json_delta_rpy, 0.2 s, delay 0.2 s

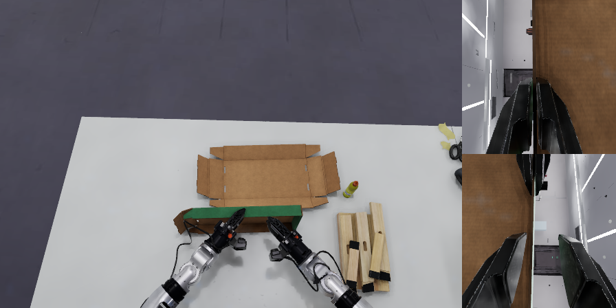R 313 -56 167, 74 67 0, 3 -4 100, 29. L 345 22 155, 77 -63 -3, -4 -1 -100, 3. Camera 42 37 1137, 45 2 -89, 1 -100 -2

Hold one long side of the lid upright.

{"right": {"position": {"x": 1.9, "y": 1.2, "z": -1.5}, "rotation": {"roll": -0.3, "pitch": 0.2, "yaw": -0.4}, "grip": 0.31}, "left": {"position": {"x": 0.0, "y": 0.0, "z": 0.1}, "rotation": {"roll": -0.1, "pitch": -0.3, "yaw": 0.0}, "grip": 0.00}}
